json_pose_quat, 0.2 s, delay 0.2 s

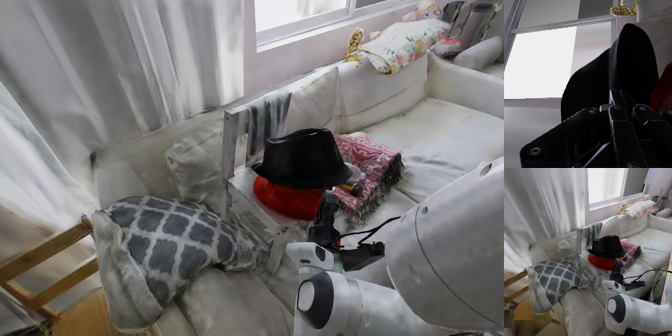R 433 145 370, 45 -86 22, 24 -12 -96, 1. Camera 262 567 847, 53 -51 -68, -73 -68 -6
{"arm": {"position": [0.433, 0.145, 0.370], "rotation": [0.247, -0.102, 0.615, -0.742], "gripper": 0.001}}

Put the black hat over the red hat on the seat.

{"arm": {"position": [0.442, 0.149, 0.287], "rotation": [0.272, -0.092, 0.608, -0.740], "gripper": 0.000}}
